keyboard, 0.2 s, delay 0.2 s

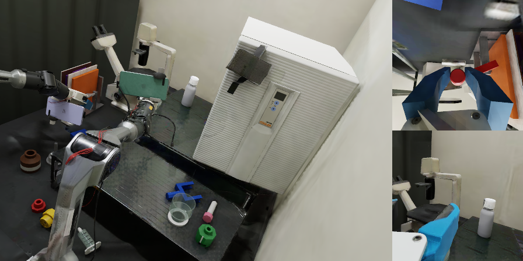R -38 440 986, -2 -9 100, 100 -5 1, 65. L -298 661 1074, 26 63 73, -95 2 32, 22. Camera 786, 15 51 85, 96 -29 0

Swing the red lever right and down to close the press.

R> x1 L> a1 f7 x22
